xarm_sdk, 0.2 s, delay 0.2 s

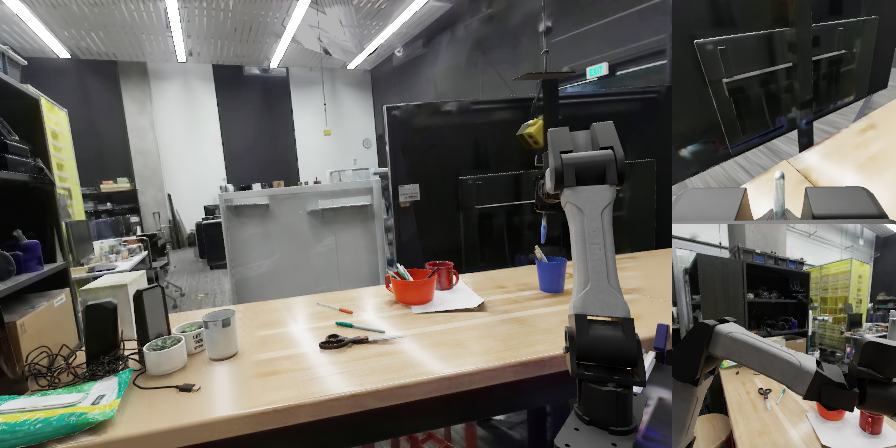R 247 -554 242, 42 -89 -15, -91 -41 -10, 8. Camera -109 558 359, 76 -64 -11, -65 -76 -8
arm.set_servo_cartesian([246.5, -554.2, 242.1, -146.5, -79.7, -98.7])
arm.set_gripper_position(90)

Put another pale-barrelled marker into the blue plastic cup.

arm.set_servo_cartesian([204.9, -570.0, 220.5, -132.7, -80.8, -115.9])
arm.set_gripper_position(22)
